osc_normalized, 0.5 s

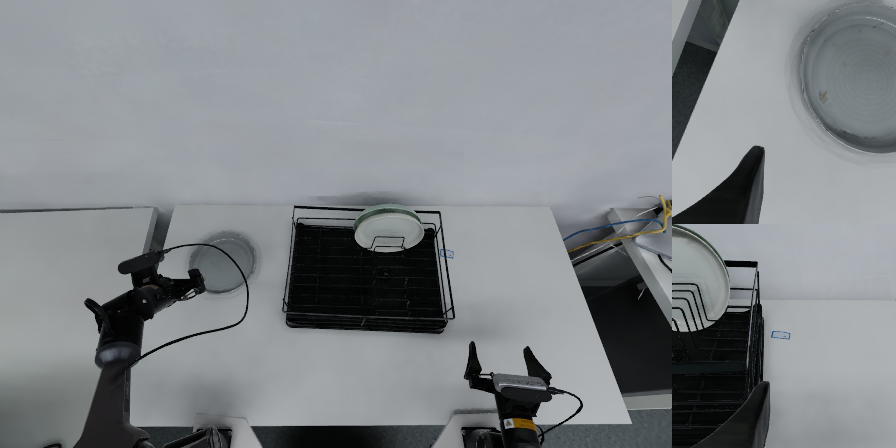R 180 -317 164, 96 -12 -27, -10 -99 7, 102. L 323 390 153, 50 7 -86, 32 -94 11, 103. Camera 57 39 909, 50 -2 -87, 0 -100 2

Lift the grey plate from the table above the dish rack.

[0.000, 0.000, 0.000, 0.000, 0.000, 0.000, -0.99, 0.076, 0.030, -0.100, -0.111, 0.096, 0.036, -1.00]
